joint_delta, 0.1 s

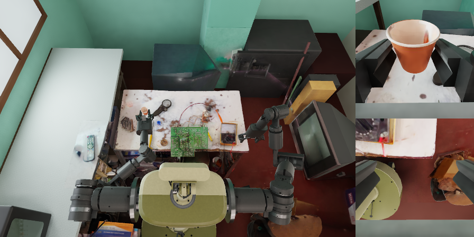R joints -51 60 87 -105 41 139 16, 399 -423 136, 0 0 -100, 0 -100 0, 78. L joints -93 -95 140 -96 61 63 -66, 616 240 120, 93 10 -34, 11 -99 1, 42. Camera -141 26 1375, 49 -1 -87, 1 -100 1

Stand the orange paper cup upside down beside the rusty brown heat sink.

L498505503501498502497499
